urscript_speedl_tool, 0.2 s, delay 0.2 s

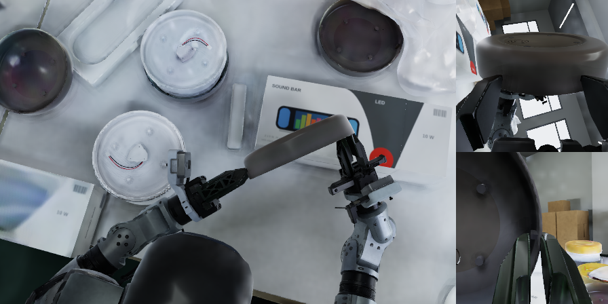R 185 759 194, -36 -44 82, 90 6 43, 7. L 26 767 133, 85 -27 45, -19 -96 -22, 67. Camera 978, 0 98 21, 100 0 0

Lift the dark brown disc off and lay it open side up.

speedl(in_tool([0.011, 0.023, -0.007, -0.08, 0.04, -0.03]), a=5) # right
rq_move(255) # right
speedl(in_tool([0.001, -0.009, -0.026, 0.02, 0.01, 0.00]), a=5) # left
rq_move(50) # left
